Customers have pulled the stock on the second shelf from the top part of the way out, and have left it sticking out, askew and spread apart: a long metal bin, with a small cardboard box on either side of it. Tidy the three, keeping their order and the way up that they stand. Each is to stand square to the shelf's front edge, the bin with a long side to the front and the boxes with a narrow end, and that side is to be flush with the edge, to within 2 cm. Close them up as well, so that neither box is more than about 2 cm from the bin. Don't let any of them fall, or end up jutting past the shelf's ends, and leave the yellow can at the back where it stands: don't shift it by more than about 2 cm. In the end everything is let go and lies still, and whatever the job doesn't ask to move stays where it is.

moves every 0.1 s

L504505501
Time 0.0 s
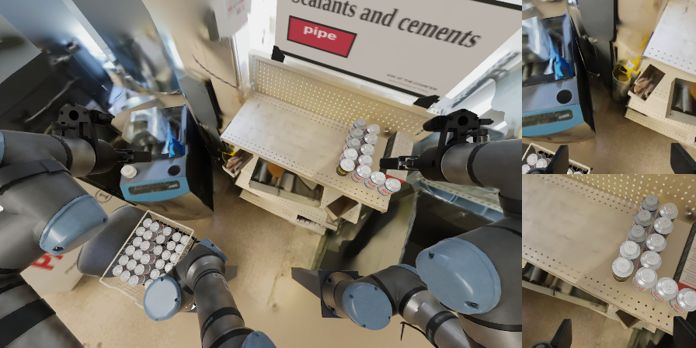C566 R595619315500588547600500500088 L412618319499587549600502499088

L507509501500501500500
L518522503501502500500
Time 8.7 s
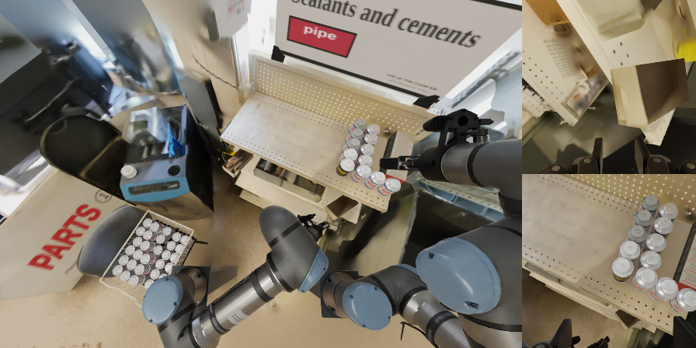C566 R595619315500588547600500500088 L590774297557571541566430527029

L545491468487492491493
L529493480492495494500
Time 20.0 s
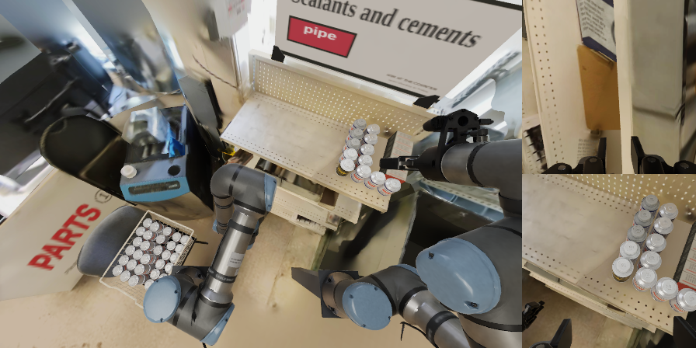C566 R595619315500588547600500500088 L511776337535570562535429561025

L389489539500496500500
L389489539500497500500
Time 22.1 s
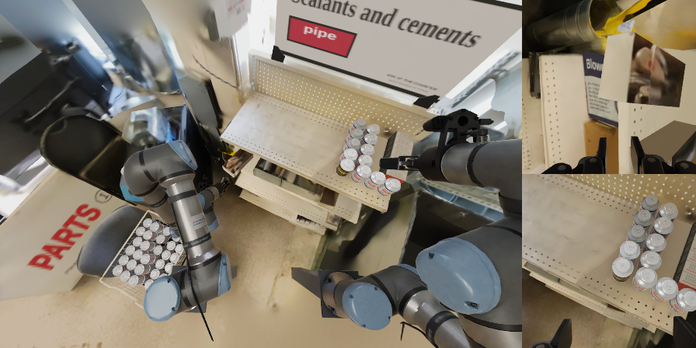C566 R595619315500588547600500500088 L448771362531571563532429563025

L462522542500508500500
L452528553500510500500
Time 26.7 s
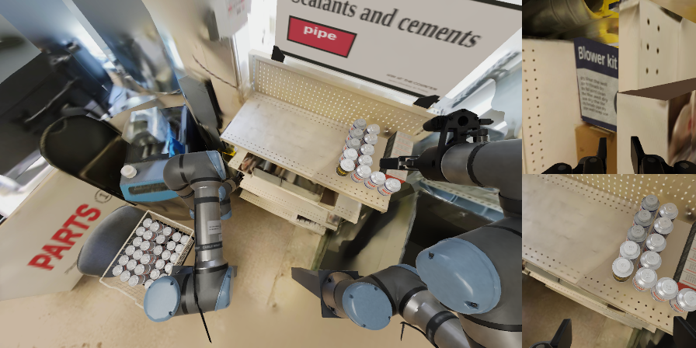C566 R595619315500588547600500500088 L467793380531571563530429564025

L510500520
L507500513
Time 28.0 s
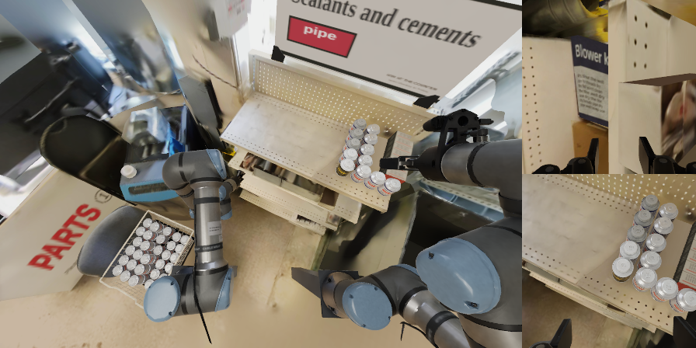C566 R595619315500588547600500500088 L468787377531571563530430564046

L487450434500500500540
L487450435501500500534
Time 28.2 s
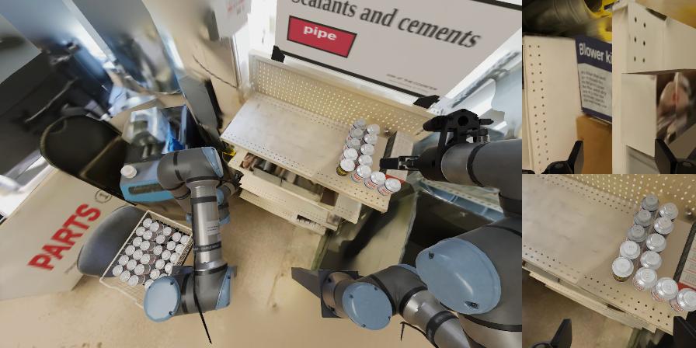C566 R595619315500588547600500500088 L467781369531571563530430564065

L490459447501500500523
L492468458501500500522
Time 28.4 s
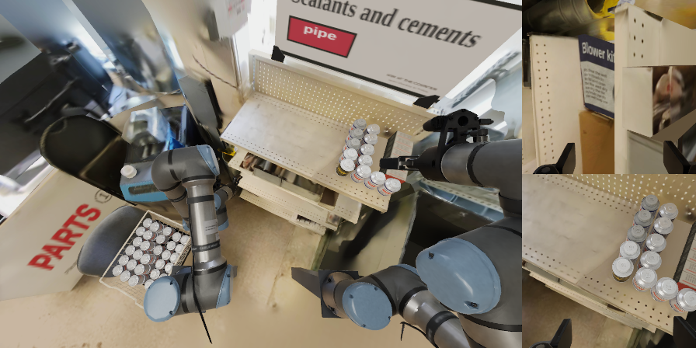C566 R595619315500588547600500500088 L465776362531571564530429564082

L495479473500500500510
L497487484
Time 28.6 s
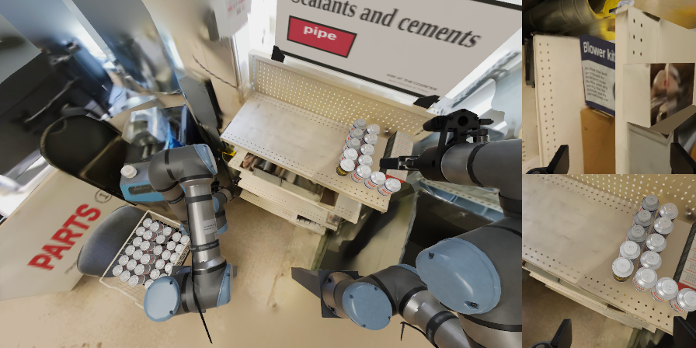C566 R595619315500588547600500500088 L465773358531571564530429564087

L498493491
L499496496
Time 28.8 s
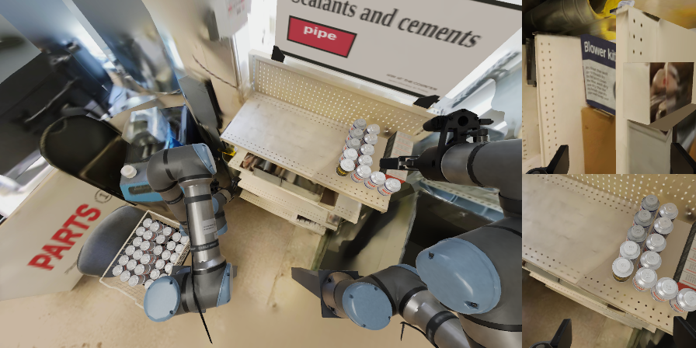C566 R595619315500588547600500500088 L464772357531571563530429564087

L499498498
hold
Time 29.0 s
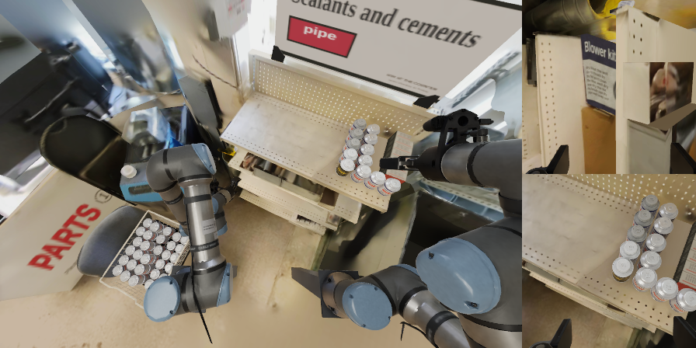C566 R595619315500588547600500500088 L464771357531571563530429564087

hold
hold
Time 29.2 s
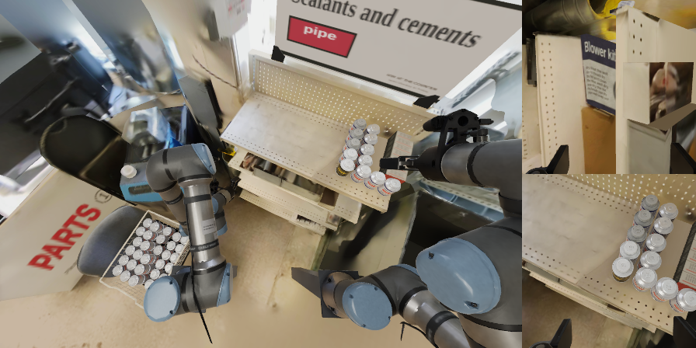C566 R595619315500588547600500500088 L464771357531571563530429564087

hold
hold
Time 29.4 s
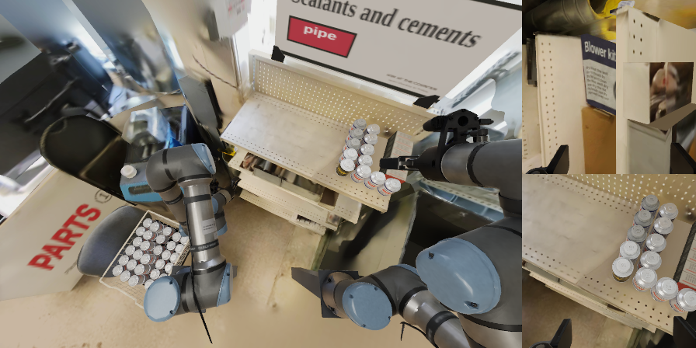C566 R595619315500588547600500500088 L464771357531571563530429564087

hold
hold
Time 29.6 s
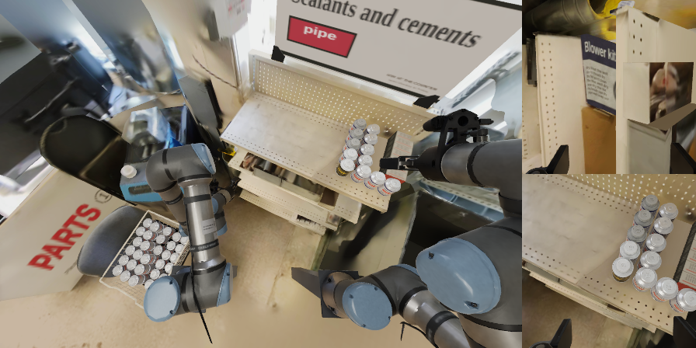C566 R595619315500588547600500500088 L464771357531571563530429564087

hold
hold
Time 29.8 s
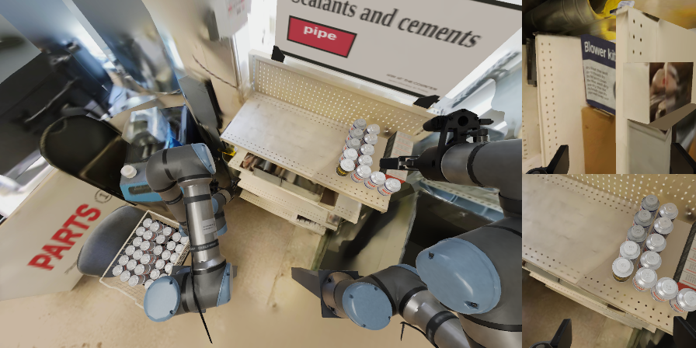C566 R595619315500588547600500500088 L464771357531571563530429564087

hold
hold
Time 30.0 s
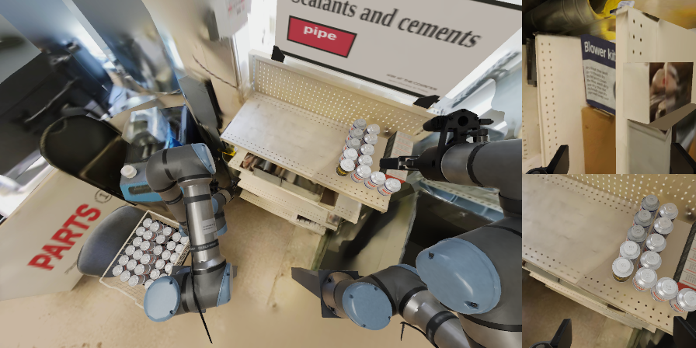C566 R595619315500588547600500500088 L464771357531571563530429564087

done
